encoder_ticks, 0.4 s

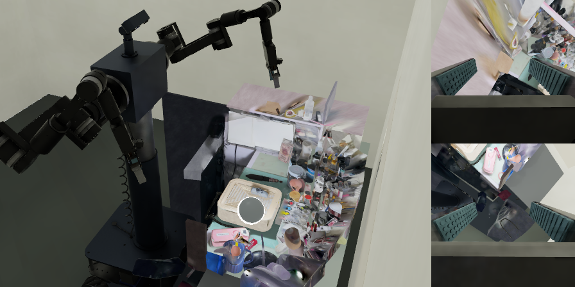R joints 49 -8 -113 99 120 -21, 304 -503 428, 30 2 -95, 60 -78 18, 84. L joints -25 44 -69 87 -102 130, 533 402 375, 22 4 -97, 44 -89 7, 84. Camera 918 -1470 1321, -28 78 -56, 94 34 0
2603,1956,768,3180,3413,1804,84,1765,2553,1260,3040,889,3528,84

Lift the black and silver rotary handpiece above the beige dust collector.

2603,1956,768,3180,3413,1804,84,1914,2821,1477,3093,1002,3579,84
